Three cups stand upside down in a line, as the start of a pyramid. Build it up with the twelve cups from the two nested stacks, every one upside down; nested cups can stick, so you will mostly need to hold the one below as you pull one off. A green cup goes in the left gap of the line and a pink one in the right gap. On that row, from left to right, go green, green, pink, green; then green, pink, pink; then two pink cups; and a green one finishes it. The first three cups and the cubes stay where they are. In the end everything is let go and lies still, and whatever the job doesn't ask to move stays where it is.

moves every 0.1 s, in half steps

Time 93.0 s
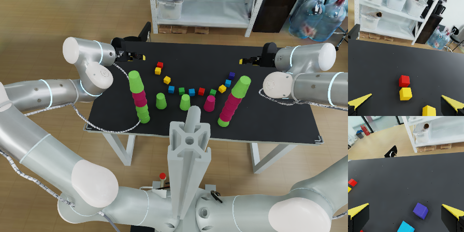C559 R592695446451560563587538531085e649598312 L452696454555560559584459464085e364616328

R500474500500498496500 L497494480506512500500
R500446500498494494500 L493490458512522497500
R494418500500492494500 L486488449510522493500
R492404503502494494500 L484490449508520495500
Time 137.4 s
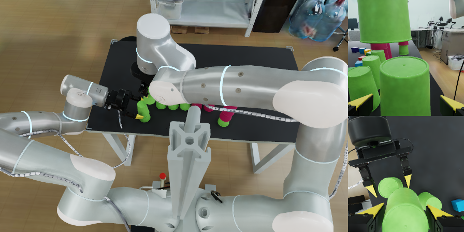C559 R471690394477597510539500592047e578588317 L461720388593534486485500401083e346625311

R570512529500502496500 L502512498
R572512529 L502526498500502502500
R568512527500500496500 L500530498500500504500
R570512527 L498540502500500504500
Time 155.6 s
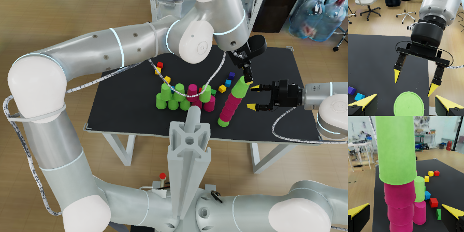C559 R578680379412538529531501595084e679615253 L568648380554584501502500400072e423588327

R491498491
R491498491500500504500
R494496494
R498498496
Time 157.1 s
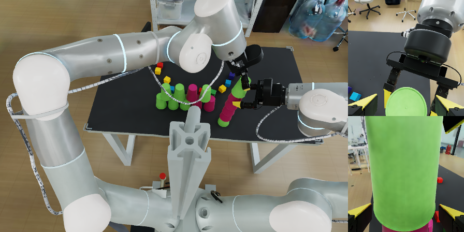C559 R563680382411535530532499595075e674607268 L569657380554584501502500400072e423589329

R484502503500500500470 L500508500498500500468
R492500505500500500476 L498506498498500500468
R498500502500500500488 L498500498500500500481
R498500500500498498494 L498498502500500500494
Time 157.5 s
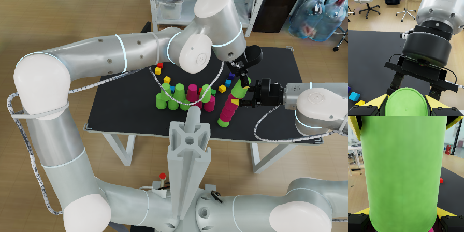C559 R562681382411535530532499595054e673606270 L569658380554584500502499400046e423589330

R498498500500498498494 L498488500500500500494
R498498500500500500494 L498476500500500500494
R500500500500500500504 L500462502500500498504
L502456502
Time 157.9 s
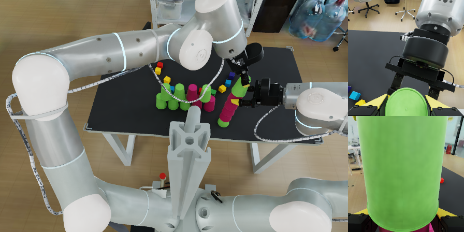C559 R562680382411535530532499595054e673606270 L568654380553585500502499400046e423589329

L502460502
L502466500
L502472500
L502476500
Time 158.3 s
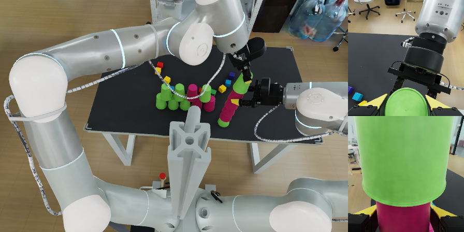C559 R562680382411535530532499595054e673606270 L568650380553585500502499400046e423588328

L500480500
L500480500
L500480500
L502480500
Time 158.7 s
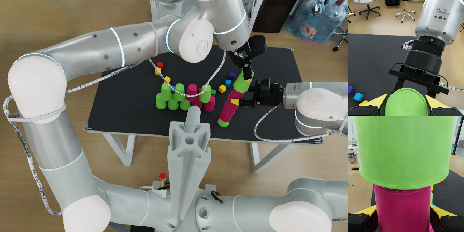C559 R562680382411535530531499595054e673606270 L568647380553585500502499400046e423588327

L502484500
L502488500
L500492500
L500494498
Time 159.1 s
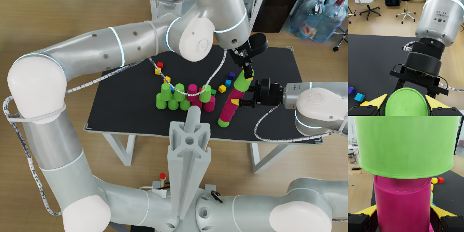C559 R562680382411535530531499595054e673606270 L568646380554584500502499400046e423587327

L500494498
L500494498
hold
hold
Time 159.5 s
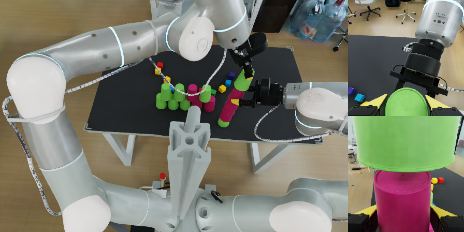C559 R562680382411535530531499595054e673606270 L568645380554584500502499400046e423587327

hold
hold
hold
R500498500500500500514 L477500510
R500498500500500500507 L453500519
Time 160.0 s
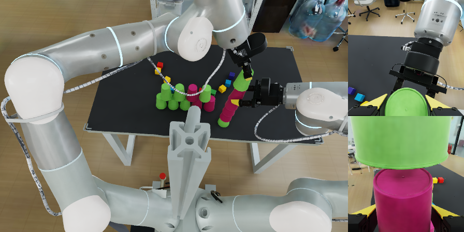C559 R562680382411535530532499595061e673606270 L566645380554584500501499400046e421587327

R500498500500500500527 L432504531
R500500500500500500522 L424508535
R500500500500500500513 L428510533
R498514500 L430514533498498498500
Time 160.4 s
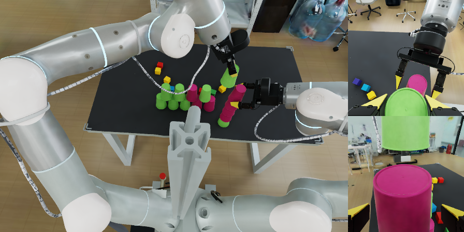C559 R562681382411535530531499595084e673606270 L554646385554584500501499400046e412588325

R498528500 L428520533
R498534502 L430522531
R500546502 L432526531
R500556502 L432528531498498498500
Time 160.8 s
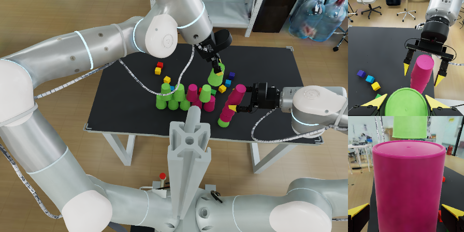C559 R561687382411534530531498595084e671604274 L542650390555583499500499400046e403589324

R500560504 L434530529
R502536504 L432534531
R502516504 L432534531498496498500
R502504502 L436534529
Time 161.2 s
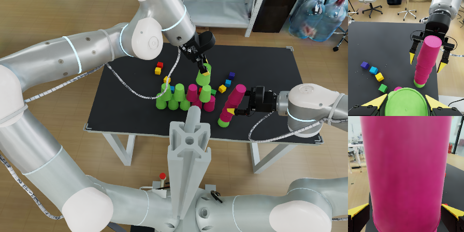C559 R561693382411535530531499595084e669602279 L530656395556583499501498400046e396590322

L434534529
L432534529498498498500
L436532529
L434536529
